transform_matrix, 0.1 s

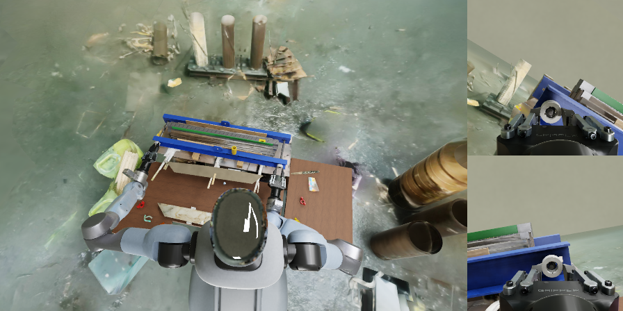R 462 -209 588, 98 -19 0, -18 -97 -17, 31. L 591 486 591, 97 -25 0, -21 -84 50, 31. Camera -101 0 1794, 46 3 -88, 4 -100 -2
right matrix: -0.029 -0.184 0.983 0.462 -0.167 -0.968 -0.186 -0.209 0.986 -0.169 -0.002 0.588; gripper: 0.031
left matrix: 0.121 -0.214 0.969 0.591 0.488 -0.837 -0.246 0.486 0.864 0.503 0.003 0.591; gripper: 0.031

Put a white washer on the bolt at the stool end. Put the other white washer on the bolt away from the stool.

right matrix: -0.030 -0.188 0.982 0.467 -0.165 -0.968 -0.190 -0.211 0.986 -0.167 -0.002 0.587; gripper: 0.000
left matrix: 0.121 -0.213 0.970 0.596 0.487 -0.838 -0.245 0.486 0.865 0.502 0.002 0.591; gripper: 0.000
